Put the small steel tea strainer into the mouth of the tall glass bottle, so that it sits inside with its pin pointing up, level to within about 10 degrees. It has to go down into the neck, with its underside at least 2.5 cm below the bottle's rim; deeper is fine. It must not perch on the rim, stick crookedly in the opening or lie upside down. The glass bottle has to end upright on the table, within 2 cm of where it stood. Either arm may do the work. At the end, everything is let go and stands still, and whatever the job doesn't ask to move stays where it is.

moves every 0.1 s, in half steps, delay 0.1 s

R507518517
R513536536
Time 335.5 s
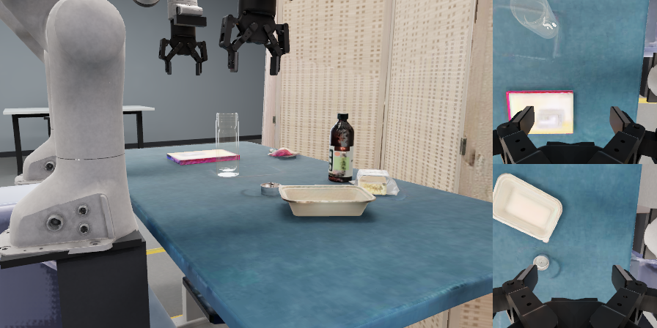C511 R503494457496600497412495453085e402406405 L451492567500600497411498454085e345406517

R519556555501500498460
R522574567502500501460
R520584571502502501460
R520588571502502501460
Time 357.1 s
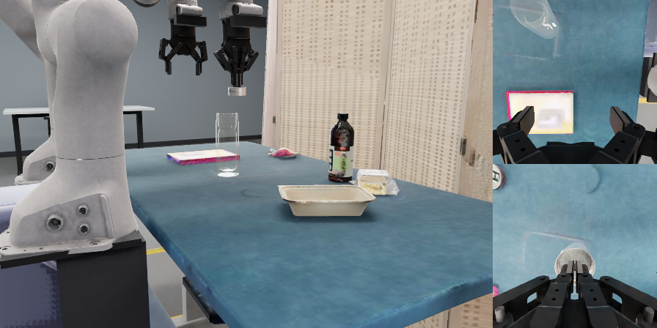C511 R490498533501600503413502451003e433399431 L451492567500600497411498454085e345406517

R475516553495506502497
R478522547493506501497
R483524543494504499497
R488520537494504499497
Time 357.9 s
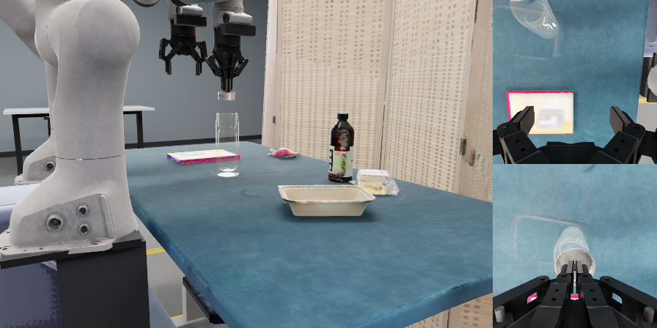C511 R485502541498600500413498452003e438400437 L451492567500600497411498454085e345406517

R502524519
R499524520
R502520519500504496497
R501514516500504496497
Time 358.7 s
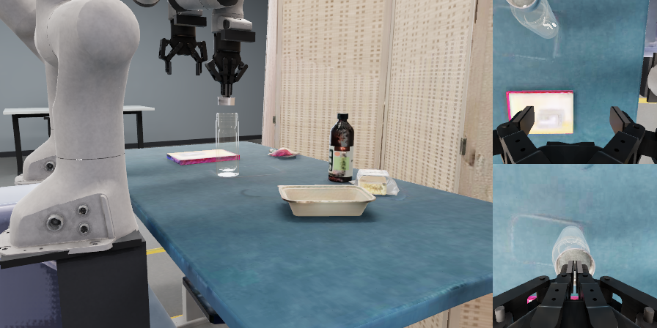C511 R484505542498600500413498452003e440401439 L451492567500600497411498454085e345406517

R502506510
R503504508
R504502505
R505500503
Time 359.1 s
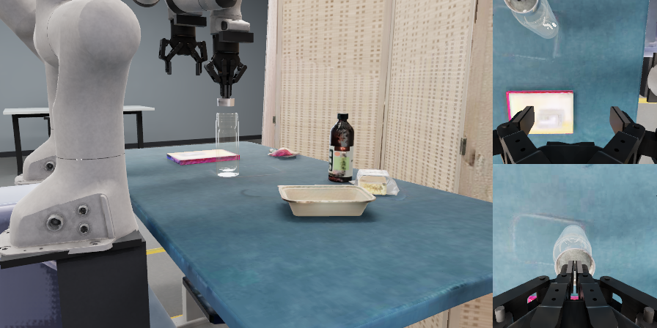C511 R484506543499600500412500453003e441401439 L451492567500600497411498454085e345406517

R504498500
hold
hold
hold
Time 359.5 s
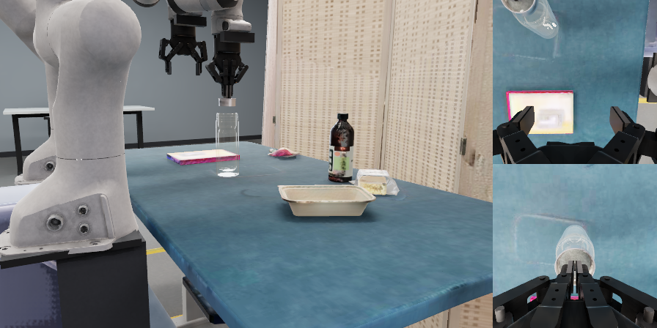C511 R485506543499600500412500453003e441401440 L451492567500600497411498454085e345406517

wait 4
R501506498
R501512498
R501512498
R501518498
R503520499
R503518499
R503522499
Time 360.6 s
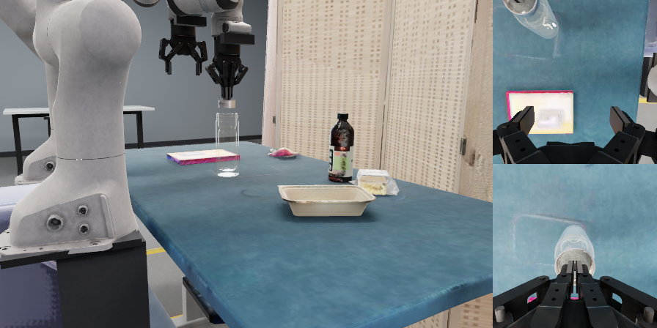C511 R485507543499600500412499453003e442401441 L451492567500600497411498454085e345406517

R503524499
R501520498
R502516496
R500510496
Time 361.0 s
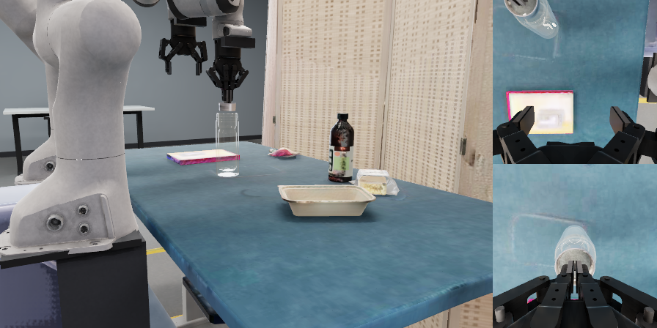C511 R485510544499600499412499452003e443402441 L451492567500600497411498454085e345406517

R500508496
R500506496
R500506496
R500506496
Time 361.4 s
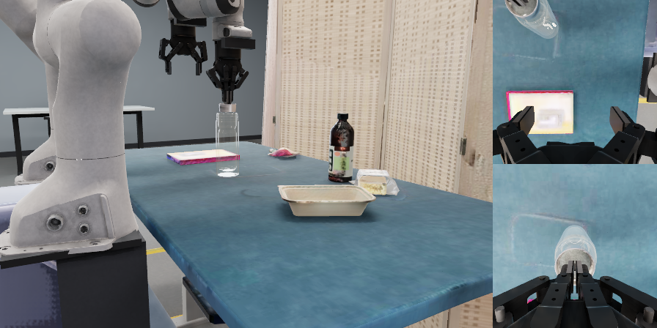C511 R485510544499600500412499452003e443402442 L451492567500600497411498454085e345406517

R500506496
R499508497
R501510498
R500514500
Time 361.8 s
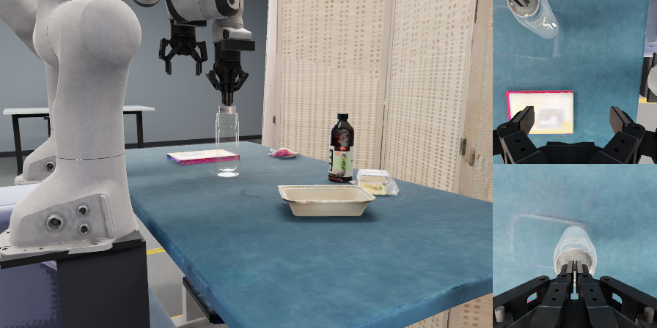C511 R485512543499600500412499453003e443402442 L451492567500600497411498454085e345406517

R500518500
R500520500
R501518503
R501518503
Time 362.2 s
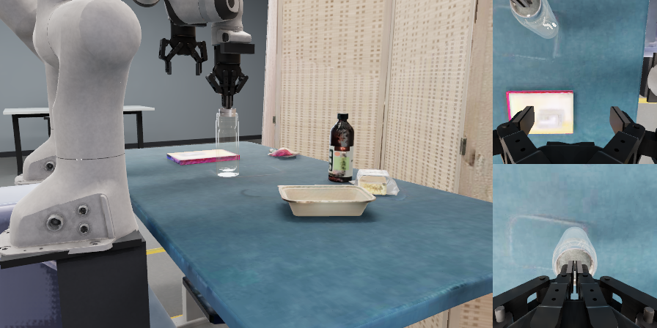C511 R485514543500600500412500453003e443402442 L451492567500600497411498454085e345406517

R500520504
R500518504
R501520503
R501520503
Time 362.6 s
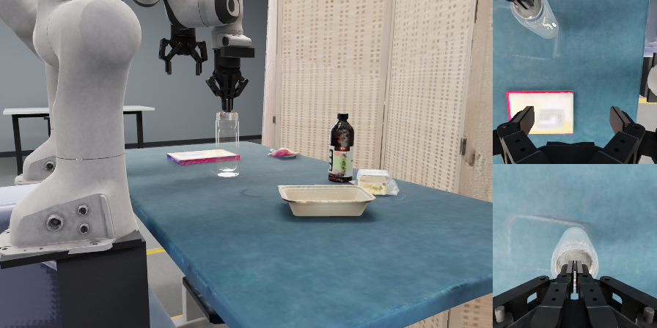C511 R485516543500600500412500453003e444402443 L451492567500600497411498454085e345406517

R501518503
R501518503
R501520503
R501518503
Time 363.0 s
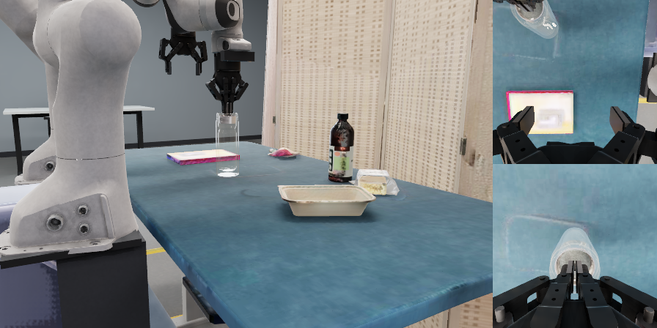C511 R485519543500600500412500453003e445403444 L451492567500600497411498454085e345406517

R501518503
R501518503
R501518503
R501516503
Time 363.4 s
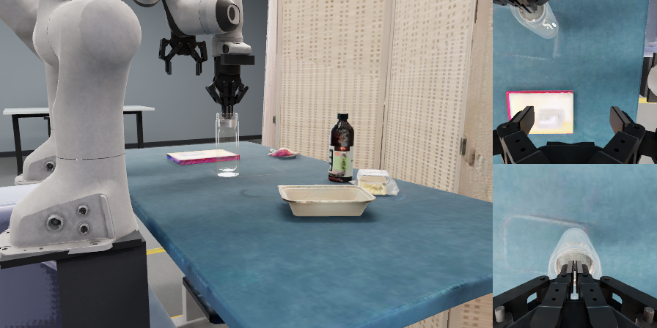C511 R485521543500600500412500453003e446403445 L451492567500600497411498454085e345406517

R501516503
R501516503
R502518501
R500500500
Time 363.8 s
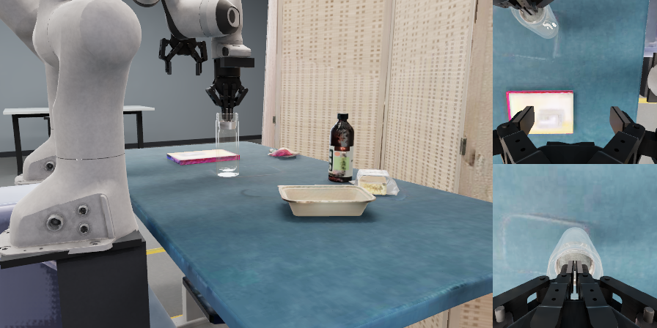C511 R485522543500600501412500453003e447404445 L451492567500600497411498454085e345406517

hold
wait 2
R500500500500500500514
hold
hold
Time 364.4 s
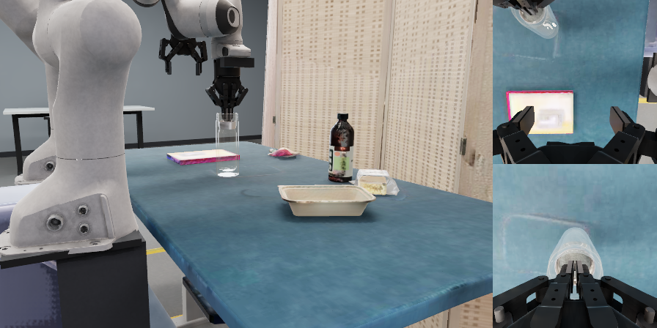C511 R485522543500600500412500453012e447404445 L451492567500600497411498454085e345406517

R500500500500500500494
R500500500500500500494
R500500500500500500494
hold
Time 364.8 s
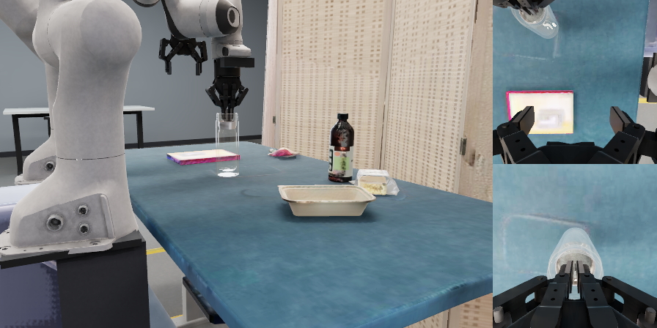C511 R485522543500600500412500453006e446403445 L451492567500600497411498454085e345406517

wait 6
R499488497
R499476497
R499450497
R499426497
R496398494
R495378493
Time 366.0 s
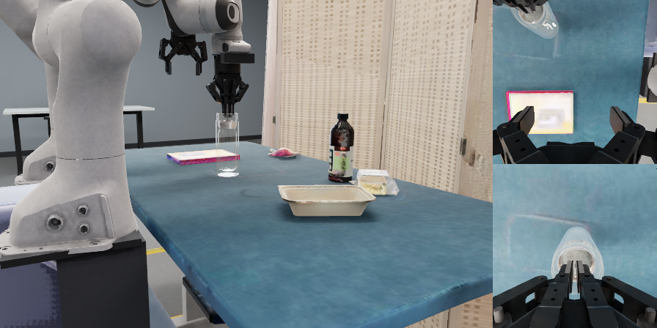C511 R486516544501600501411502453006e444403443 L451492567500600497411498454085e345406517

R493376492498498504540
R493384492498496504540
R491408491498494504540
R494430490497494505540
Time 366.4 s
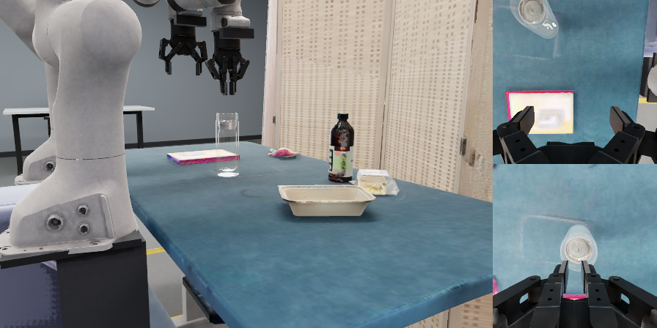C511 R486500544503600501411503455025e440401438 L451492567500600497411498454085e345406517

R494458490497494505540
R493476492498494508540
R493486492498494508540
R493490492499496506536
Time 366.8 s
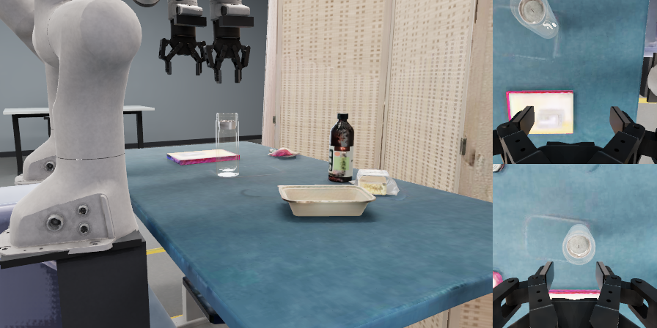C511 R486496544503600501411503455058e438400437 L451492567500600497411498454085e345406517

R493488492497496505527
R493488492497494505519
R495488493497496505511
R497490496
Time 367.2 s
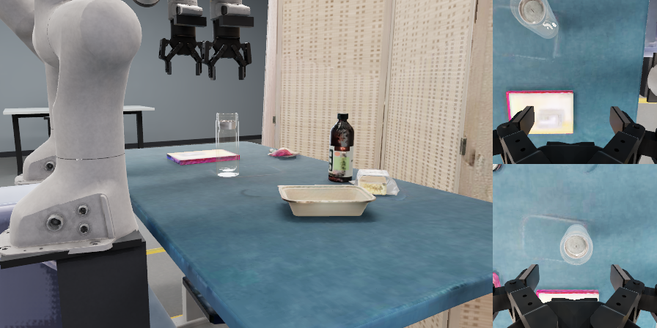C511 R485495543500600500412501453085e438400437 L451492567500600497411498454085e345406517

R501494498
hold
hold
hold
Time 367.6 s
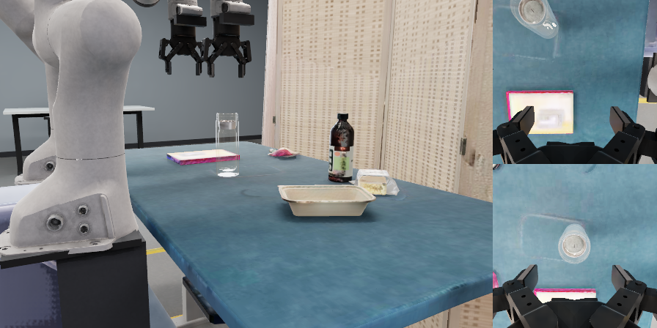C511 R485494543500600500412500453085e438400437 L451492567500600497411498454085e345406517

hold
hold
hold
hold
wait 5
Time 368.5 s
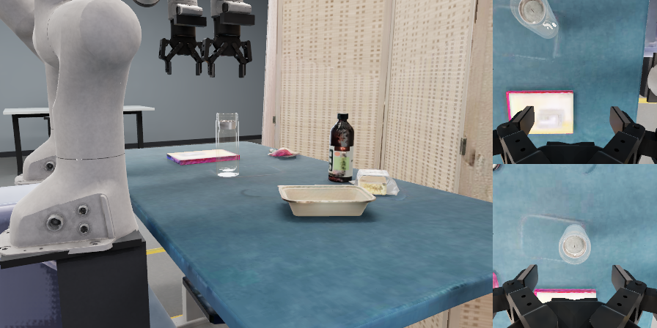C511 R485494543500600500412500453085e438400437 L451492567500600497411498454085e345406517

hold
hold
hold
hold
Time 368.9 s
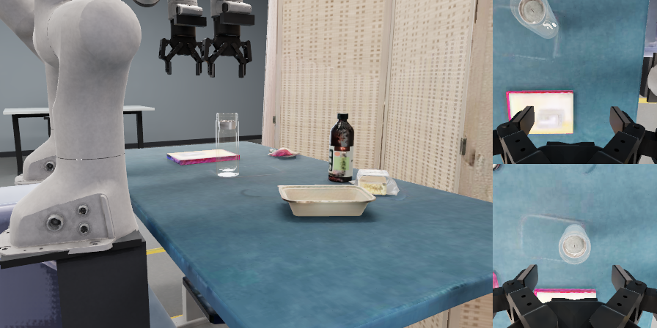C511 R485494543500600500412500453085e438400437 L451492567500600497411498454085e345406517

hold
hold
hold
hold
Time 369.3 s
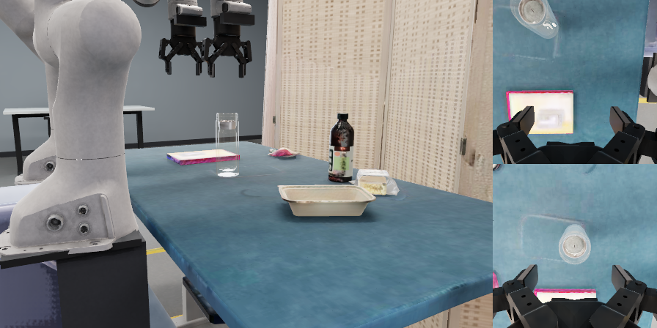C511 R485494543500600500412500453085e438400437 L451492567500600497411498454085e345406517

done
